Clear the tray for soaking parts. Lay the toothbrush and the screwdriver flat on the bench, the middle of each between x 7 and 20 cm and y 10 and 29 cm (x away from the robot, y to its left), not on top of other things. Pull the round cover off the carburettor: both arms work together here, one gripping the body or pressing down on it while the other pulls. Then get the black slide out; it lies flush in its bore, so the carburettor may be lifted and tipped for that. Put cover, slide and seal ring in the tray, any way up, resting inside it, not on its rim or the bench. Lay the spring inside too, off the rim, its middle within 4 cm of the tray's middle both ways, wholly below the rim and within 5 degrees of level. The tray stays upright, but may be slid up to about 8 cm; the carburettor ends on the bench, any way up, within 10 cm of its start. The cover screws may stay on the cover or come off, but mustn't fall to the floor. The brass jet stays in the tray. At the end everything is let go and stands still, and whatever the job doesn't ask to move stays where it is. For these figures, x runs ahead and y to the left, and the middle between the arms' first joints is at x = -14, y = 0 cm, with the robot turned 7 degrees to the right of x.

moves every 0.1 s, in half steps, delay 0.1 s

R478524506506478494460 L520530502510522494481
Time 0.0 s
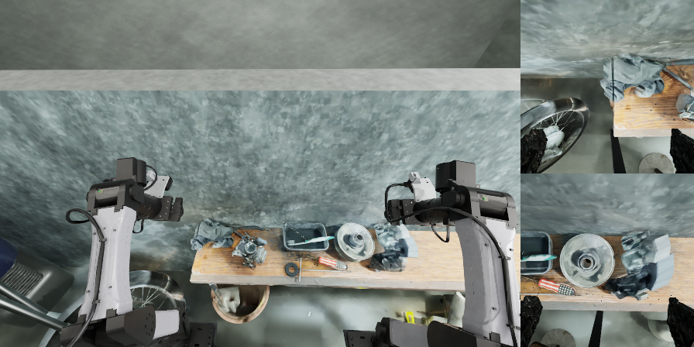C547 R604642341501588547600500496094 L427646346500590543600501497094

R456546512511456485460 L540560502521544487481
R438562515518438480462 L561580503532564481490
R430546522528428479482 L570562515547574478500
R429534531535424479491 L576550528557580477500
R428534537538422478500 L579548531560582477500
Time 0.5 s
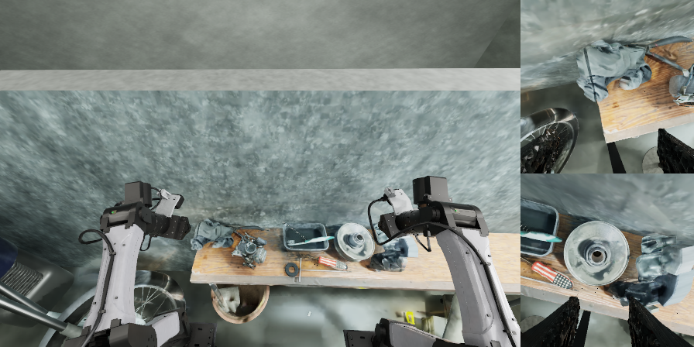C547 R594658341494588547596492528038 L436667343524586545595490469076

R425538538537420480500 L580548530560584477500
R425540538537420480500 L581546528562584476500
R425536538537418480500 L581546523563586474500
R422534536539418481500 L579550522562584473500
R420534535538418482500 L577556519558584471500
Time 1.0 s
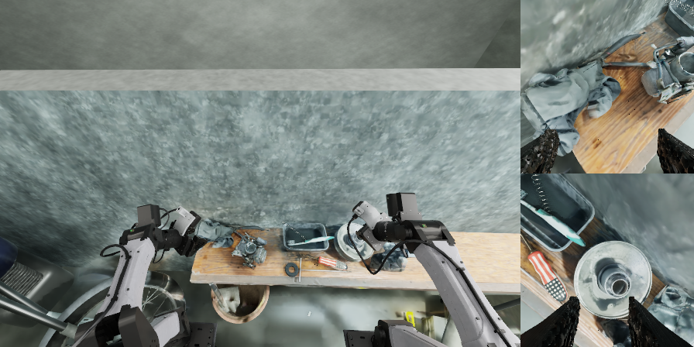C547 R581673344480584550569476568038 L449684344558569544569489428076

R418536534538418482500 L577554514561582470500
R418540534535418483500 L577554510559582469500
R418548534533418482500 L580554505559580469500
R421560533522426485500 L581550500550574469500
R425564531514434487500 L577544498542566471500
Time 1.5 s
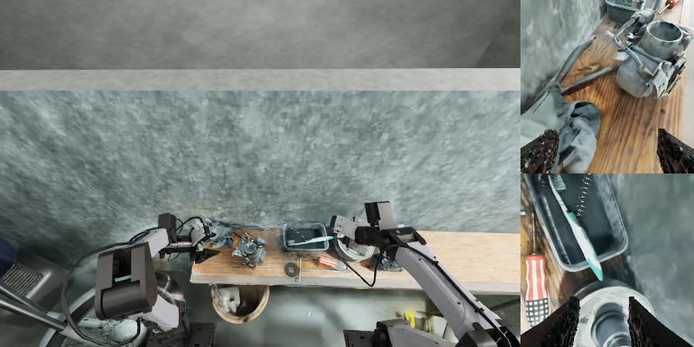C547 R568686348466582547527461588038 L461704344583550523527499404076

R435564529502450492500 L567526504531550474500
R446562526493464496500 L560514509522538478500
R459546520491476499500 L545502505513526482500
R465524521494482503500 L536498505507518483500
R471494523503488506500 L526488503503510486500
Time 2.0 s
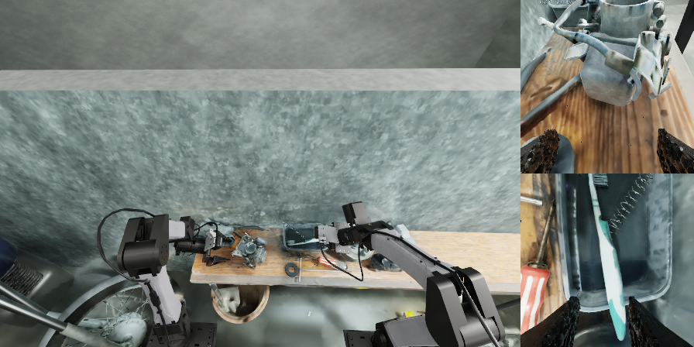C547 R560702350464588531505468595038 L470712344590543505502509400076

R475480520507492508500 L518486501498506487500
R478478515507492508500 L513486501497504489500
R480480511505494507500 L512486502497504489500
R480480511505494507500 L512484500497502489500
R480480511505494507500 L512484500495502488500
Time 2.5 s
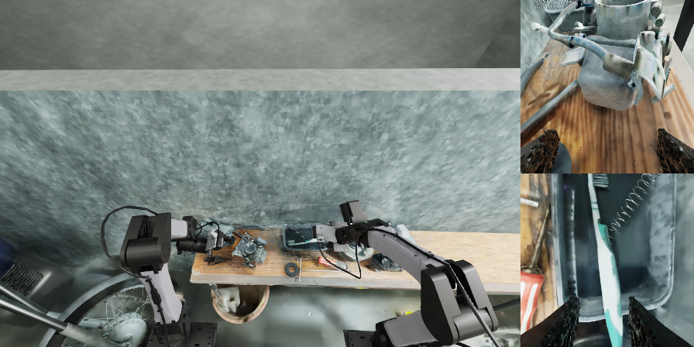C547 R559701351463587532504468594038 L471712344591542505501510400076

R485484510503496506500 L512486500496502491500
R490492506 L508488498495502493500
R495498501 L505492499
L501494498
L500498496
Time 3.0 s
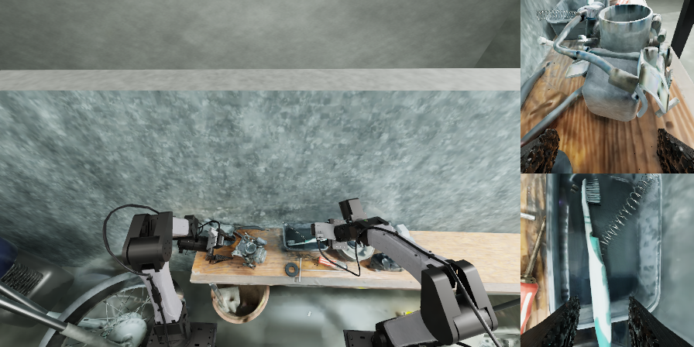C547 R557699353459586532503466594038 L472710344592539503500509400076

L499498495
L499500497
hold
hold
hold
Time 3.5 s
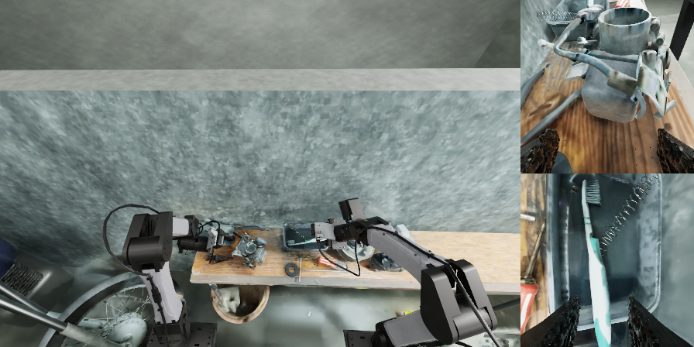C547 R557699353459585532503466594038 L472710344592538503500508400076

R501516503498496496500 L513500494497504501500
R500530504494494494500 L528498491493508500500
R494542506490492494500 L541500489491512499500
R492542507490494494500 L543502493490512501500
R492528507493494496500 L530502496491508499500
R493520505495496497500 L524504498493506500500
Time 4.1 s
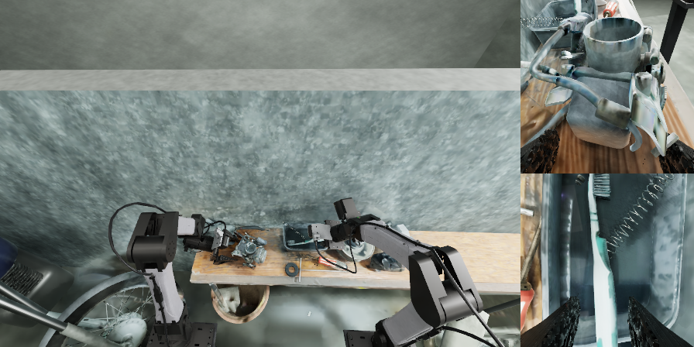C547 R555706354461589525499473596038 L479710342592538494492506401076

R494516506 L521504500493504500500
R494518503495498497500 L523504500493506500500
R495520501495498497500 L523504500493506500500
R497516501 L518504501495504501500
R500514500495498497500 L518504501497504501500
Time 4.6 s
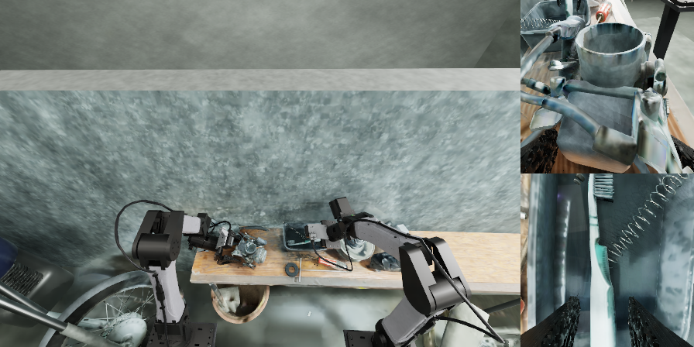C547 R554709355461589522497475597038 L482711341592538490488503401076

R499516502 L518506501496504502500
R497516501 L518508501
R500514496 L514508503
R500508496 L509508505
R504506498 L505508507
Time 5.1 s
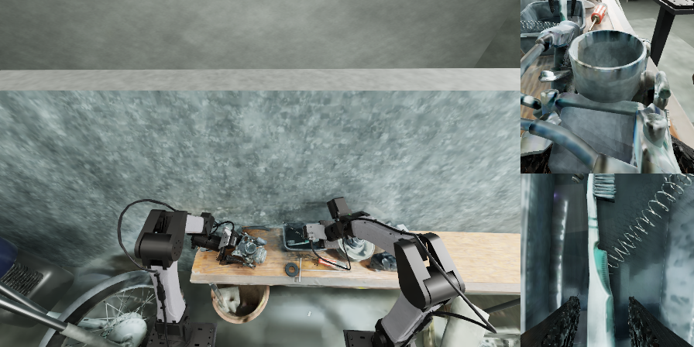C547 R553711355461590520496476597038 L484711340592538487486500401076

R504506498 L505508507
R505506496 L505506507
R505506496 L505506507
R503506495 L505506507
R504506498 L503506506
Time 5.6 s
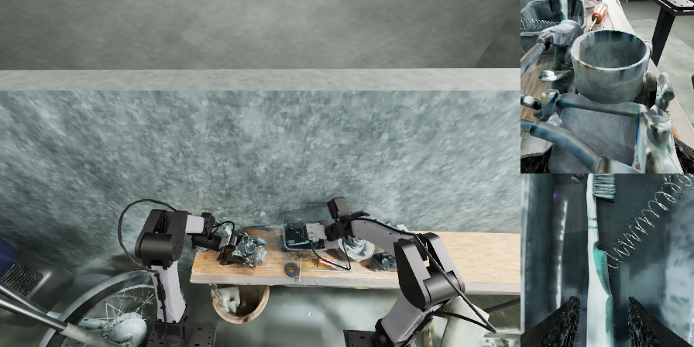C547 R553711355461590520496476597038 L484711340592538487486499401076

R505506496 L501506505
R504506498 L500506504
R502504497 L500506504
R504504498 L500504504
R502504497 L500504504
R504504498 L500504504
R502504497 L500504504
R502504497 L500504504
R502504497 L500504504
R502504497 L500504504
R502504497 L500504504
R502504497 L500504504
R502502497 L500504504
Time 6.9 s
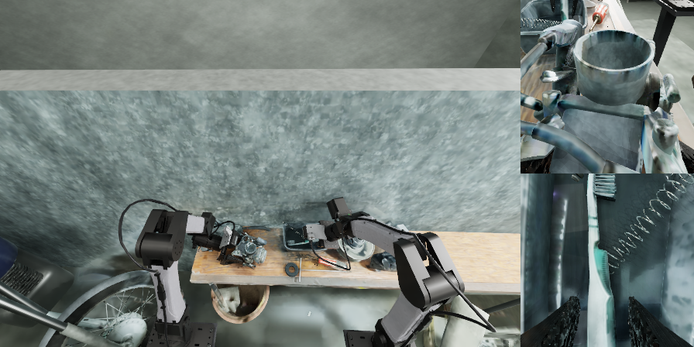C547 R553711355462590520496477597038 L485711341592538487486499401075

L500504504
L500504504
L500504504
L500504504
R500500500497500501462 L500504504504502500460
R500500500497500501462 L500504504504502500460
R500500500498500499484 L498506499502502501460
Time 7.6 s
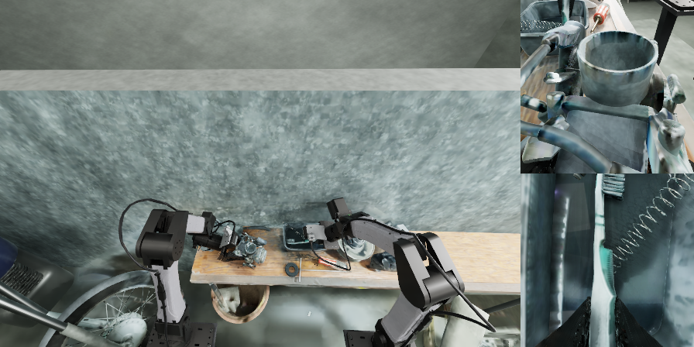C547 R553712355462590520496477597016 L485711341592537487486500401055

R501498498498500499485 L497506498502502501460
R500498500498500499485 L497506498501502503460
L497506498502502504460
L497506498
L497504498
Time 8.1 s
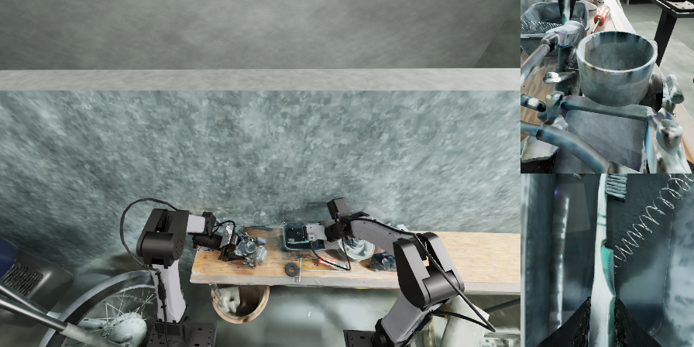C547 R553712355462590520496477597016 L485711341592537487486500401055

L497504498
L497504498
L497504498
L497504498
L497504498
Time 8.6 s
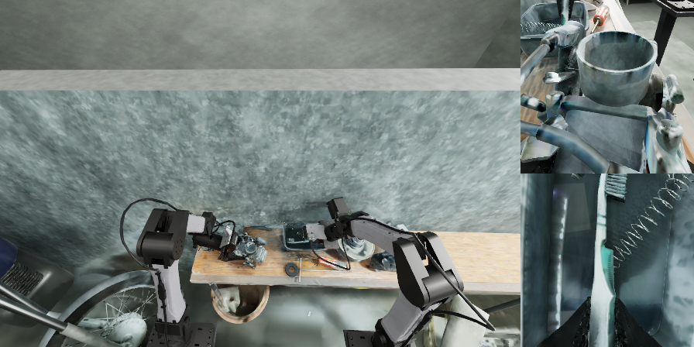C547 R553712355462590520496477597016 L485711341592537487486501401055

L497504498
L497504498
L498504499
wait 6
R510490499507500495490 L495480501498484503490
R522480499514500487490 L493456505498468503490
R527462497521500484490 L484434507500454504490
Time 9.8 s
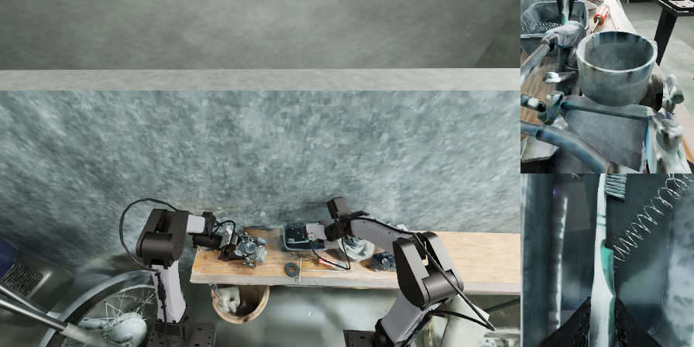C547 R553711356463591520495477597016 L484711341591540490489501401055

R530446496525502484490 L479414513497446501490
R525426493529504494490 L466396520496442491490
R516412493531506502490 L453376522500440479490
R500500500500500500490 L500500500500500500490
R500500500500500500490 L500500500500500500490
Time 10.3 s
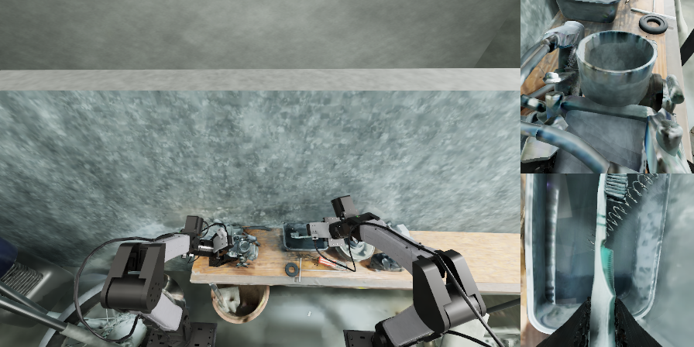C547 R557699356468588535495462592016 L473706341578559520523501403055

R500518500 L517506494497510494490
R500494500 L507478488501500491490
R498486503505500503490 L503480486501498491490
R498486503505500503490 L503482486501498491490
R498486503507500504490 L506482485500498488490
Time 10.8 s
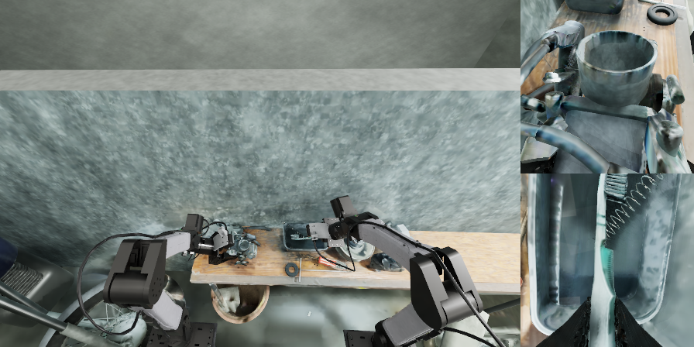C547 R557703356469590530494467594016 L475709342578560515519500402055

R498486503507500504490 L506482485500500488490
R498488503505500503490 L508482486500500488490
R498490503 L510482487498500487490
R499496502 L510482490498500487490
L510482494498500487490
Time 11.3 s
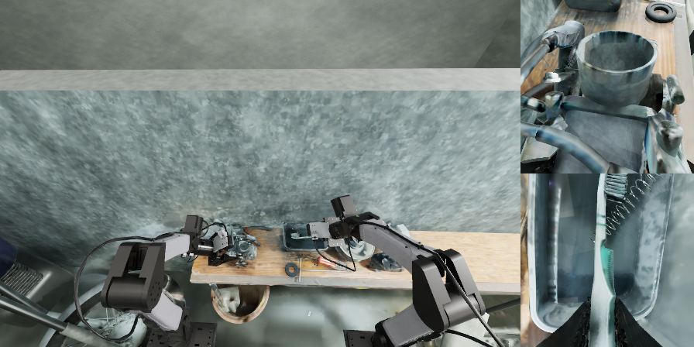C547 R557702356469590532495465594016 L474709340578561516519501402055

L511482497498502487490
L512482500500502488490
L512484500499502490490
L510484499499502490490
L509484501501502491490
